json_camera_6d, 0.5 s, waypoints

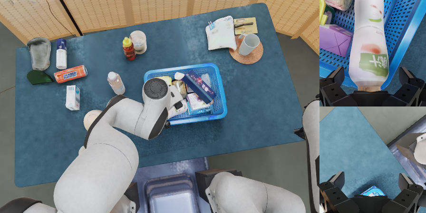R 450 42 687, 0 25 97, -52 83 -21, 85. L -3 36 930, 3 27 96, 50 83 -24, 85. Camera 1044, 0 -26 -97
{"right": {"position": [0.450, 0.042, 0.687], "rotation": [0.855, 0.501, -0.132, -0.518, 0.829, -0.212], "gripper": 0.085}, "left": {"position": [-0.003, 0.036, 0.930], "rotation": [0.864, -0.490, 0.113, 0.502, 0.830, -0.243], "gripper": 0.085}}

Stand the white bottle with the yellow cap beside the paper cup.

{"right": {"position": [0.450, 0.042, 0.687], "rotation": [0.855, 0.502, -0.133, -0.519, 0.828, -0.211], "gripper": 0.085}, "left": {"position": [-0.006, 0.038, 0.944], "rotation": [0.864, -0.491, 0.112, 0.503, 0.836, -0.221], "gripper": 0.085}}
